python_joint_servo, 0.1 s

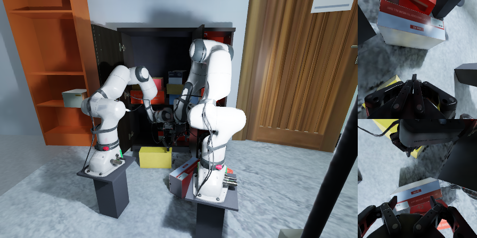R joints 6 15 25 -150 -35 164 15, 344 -49 337, 7 -2 -100, 75 -65 6, 90. L joints -2 48 -17 -114 -3 139 97, 423 83 217, -44 -15 -89, -85 37 36, 1. Camera -730 -333 921, 91 26 -33, 27 -96 1
right.servo_j([0.109, 0.269, 0.439, -2.624, -0.602, 2.860, 0.254])
right.gripper.move(0.090)
left.servo_j([-0.037, 0.846, -0.302, -1.991, -0.058, 2.420, 1.685])
left.gripper.move(0.001)

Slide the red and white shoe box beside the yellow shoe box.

right.servo_j([-0.067, 0.339, 0.501, -2.680, -0.514, 2.944, 0.027])
left.servo_j([0.051, 0.907, -0.388, -1.996, -0.125, 2.466, 1.786])
left.gripper.move(0.000)
